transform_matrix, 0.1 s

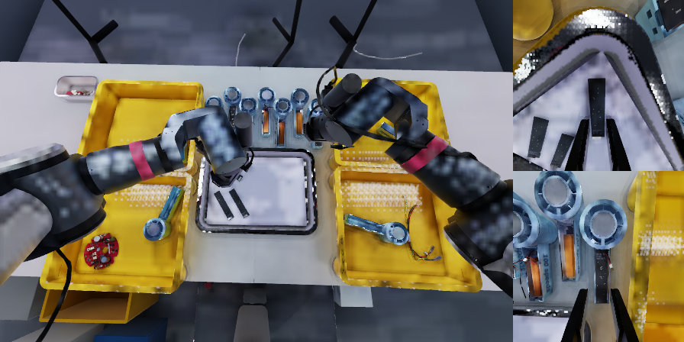R 429 -194 56, 30 3 -95, 4 -100 -2, 28. L 308 68 17, 1 0 -100, 83 -55 0, 19. Camera 137 -11 622, 28 1 -96, 3 -100 0
right matrix: 0.955 0.036 0.295 0.429 0.029 -0.999 0.028 -0.194 0.296 -0.018 -0.955 0.056; gripper: 0.028
left matrix: 0.552 0.834 0.005 0.308 0.834 -0.552 0.001 0.068 0.004 0.004 -1.000 0.017; gripper: 0.019

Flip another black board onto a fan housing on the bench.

right matrix: 0.958 0.025 0.287 0.416 -0.018 -0.989 0.146 -0.182 0.287 -0.145 -0.947 0.083; gripper: 0.027
left matrix: 0.550 0.835 0.002 0.307 0.835 -0.550 0.002 0.068 0.002 0.000 -1.000 0.024; gripper: 0.000
